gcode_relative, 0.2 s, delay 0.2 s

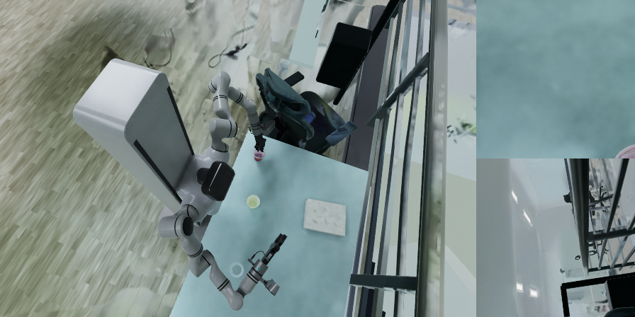R 397 -93 292, 31 94 11, -11 15 -98, 64. L 158 397 77, 39 -26 -88, -30 -94 15, 3. Camera 266 -294 1454, -15 39 -91, 93 36 0

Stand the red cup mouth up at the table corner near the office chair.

T1 G91 G1 X0.0 Y0.0 Z0.0 A0.0 B0.0 C0.0 S64.2
T2 G91 G1 X0.2 Y-0.4 Z-0.2 A0.0 B-0.1 C0.0 S24.3
